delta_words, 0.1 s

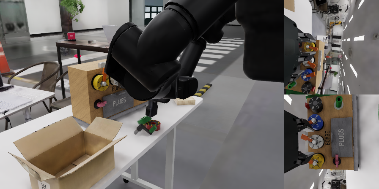R -72 286 991, -76 0 65, -65 0 -76, 76. L -82 197 873, -77 1 63, 63 -7 77, 36. Camera 500, 0 33 94, 100 0 0

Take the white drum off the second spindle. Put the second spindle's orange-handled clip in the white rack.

R right 0 tipaway 0 open 1 L right 41 up 37 away 2 tipnear 2 close 2
